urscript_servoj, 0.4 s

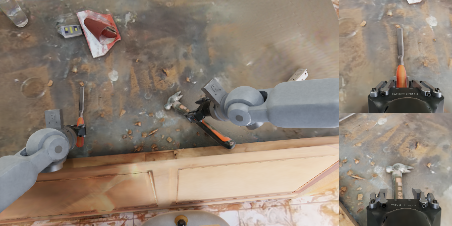R joints 28 52 -97 109 108 -21 26, 474 -52 70, 38 34 -86, 67 -74 0, 59. L joints 23 -13 47 -111 -106 23 -39, 463 336 29, 50 -1 -86, -1 -100 1, 24. Camera 106 58 973, 37 -4 -93, -10 -100 0
servoj([0.4850, 0.9139, -1.6881, 1.9066, 1.8811, -0.3738, 0.4557]) # right
rq_move(106) # right
servoj([0.4052, -0.2192, 0.8211, -1.9458, -1.8462, 0.4067, -0.6788]) # left
rq_move(195) # left

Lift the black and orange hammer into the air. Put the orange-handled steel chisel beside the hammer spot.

servoj([0.4902, 0.9168, -1.6960, 1.9066, 1.8855, -0.3680, 0.4538]) # right
servoj([0.4183, -0.2282, 0.8319, -1.9329, -1.8293, 0.3886, -0.6684]) # left
rq_move(146) # left
